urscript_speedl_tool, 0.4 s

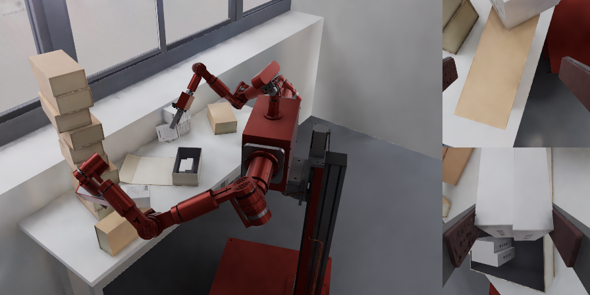R -230 1104 1800, -44 79 -43, 7 51 86, 52. L -388 1104 1211, 17 87 47, 94 0 -35, 94. Base. Head -12 41. Camera 1293, 0 56 83, 100 0 0

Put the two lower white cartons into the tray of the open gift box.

speedl(in_tool([-0.080, -0.050, 0.019, 0.15, -0.44, 0.91]), a=5) # right
rq_move(226) # right
speedl(in_tool([0.000, 0.000, 0.000, 0.00, 0.00, 0.00]), a=5) # left
rq_move(0) # left
set_base([0.000, 0.000, 0.000])
set_head([0.00, 0.00])
